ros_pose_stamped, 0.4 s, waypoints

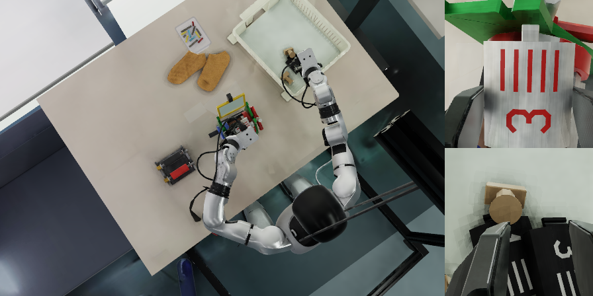R 460 -314 112, 76 -24 -60, -15 -97 20, 32. L 356 5 129, 35 -66 -67, -91 -8 -40, 50. Camera 188 191 1474, 11 -7 -99, -55 -84 0
right_pose: {position: {x: 0.4604, y: -0.3136, z: 0.1123}, orientation: {x: 0.894, y: -0.026, z: 0.430, w: 0.123}}
right_gripper: {position: 0.0315}
left_pose: {position: {x: 0.3564, y: 0.0050, z: 0.1292}, orientation: {x: 0.621, y: -0.670, z: 0.394, w: 0.104}}
left_gripper: {position: 0.0499}

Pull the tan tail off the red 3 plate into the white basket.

right_pose: {position: {x: 0.4601, y: -0.3151, z: 0.1132}, orientation: {x: 0.894, y: -0.026, z: 0.430, w: 0.125}}
right_gripper: {position: 0.0327}
left_pose: {position: {x: 0.3575, y: 0.0084, z: 0.1241}, orientation: {x: 0.623, y: -0.666, z: 0.396, w: 0.108}}
left_gripper: {position: 0.0379}
